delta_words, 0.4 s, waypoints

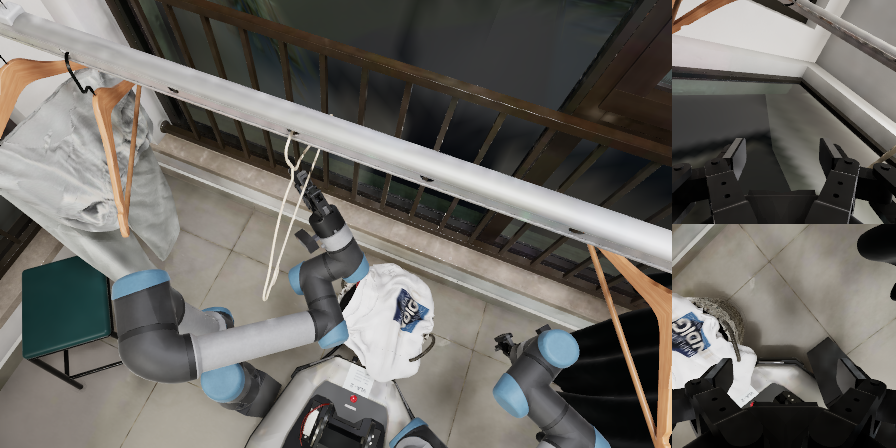R 458 1184 145, 1 100 1, 45 0 -90, 85. L -82 823 506, -46 -71 53, 37 -70 -62, 60. Camera 1942, 0 91 42, 100 0 0

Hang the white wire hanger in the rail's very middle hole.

R right 0 L right 38 up 26 near 116 tipaway 7 ccw 33 tipleft 15 close 1
